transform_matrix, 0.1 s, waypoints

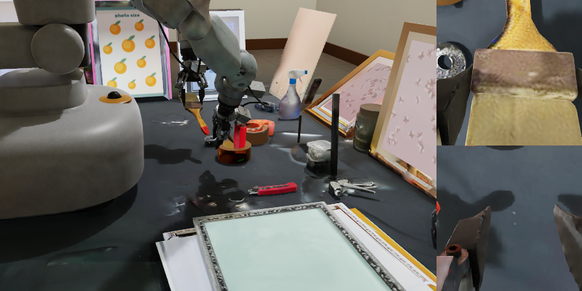R 408 18 97, -14 44 -89, 1 -90 -44, 41. L 362 197 173, -2 -33 -95, -93 -33 13, 67. Camera 158 -1218 600, 19 91 -38, 98 -20 0
right matrix: 0.990 0.005 -0.142 0.408 0.067 -0.897 0.437 0.018 -0.125 -0.442 -0.888 0.097; gripper: 0.041
left matrix: 0.358 -0.934 -0.020 0.362 -0.885 -0.333 -0.326 0.197 0.297 0.134 -0.945 0.173; gripper: 0.067

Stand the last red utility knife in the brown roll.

right matrix: 0.970 0.175 -0.169 0.410 0.227 -0.901 0.369 0.002 -0.088 -0.397 -0.914 0.097; gripper: 0.047
left matrix: 0.443 -0.897 -0.004 0.377 -0.874 -0.431 -0.224 0.194 0.199 0.103 -0.975 0.188; gripper: 0.026
